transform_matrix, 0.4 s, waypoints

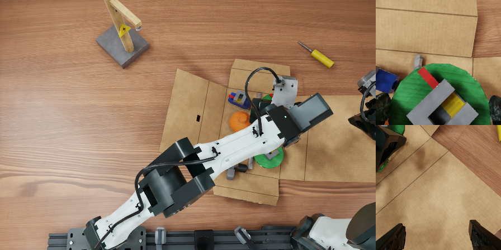R 278 -367 181, 36 30 -88, 63 -77 -1, 57. L 343 -195 76, 63 -8 -77, -12 -99 0, 77. Camera 20 2 890, 32 4 -95, -1 -100 -5
right matrix: 0.686 0.633 0.359 0.278 0.557 -0.774 0.301 -0.367 0.468 -0.006 -0.883 0.181; gripper: 0.057
left matrix: 0.768 -0.120 0.630 0.343 -0.093 -0.993 -0.076 -0.195 0.634 0.000 -0.773 0.076; gripper: 0.077

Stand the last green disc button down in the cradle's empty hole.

right matrix: 0.685 0.634 0.359 0.278 0.558 -0.774 0.301 -0.367 0.468 -0.006 -0.884 0.181
left matrix: 0.779 -0.123 0.614 0.340 -0.120 -0.992 -0.046 -0.192 0.615 -0.038 -0.788 0.056; gripper: 0.036
